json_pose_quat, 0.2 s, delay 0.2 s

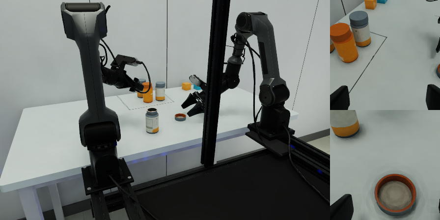R 262 -104 45, 20 81 -56, 97 -24 0, 84. L 345 106 159, 40 -78 -48, -89 -45 -3, 76. Camera -546 377 446, 83 -39 -40, -42 -91 0
{"right": {"position": [0.262, -0.104, 0.045], "rotation": [0.291, -0.694, -0.546, -0.370], "gripper": 0.084}, "left": {"position": [0.345, 0.106, 0.159], "rotation": [0.258, 0.727, -0.459, 0.440], "gripper": 0.076}}

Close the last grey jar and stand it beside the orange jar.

{"right": {"position": [0.261, -0.104, 0.045], "rotation": [0.291, -0.693, -0.547, -0.369]}, "left": {"position": [0.292, 0.120, 0.145], "rotation": [0.269, 0.719, -0.485, 0.418], "gripper": 0.077}}
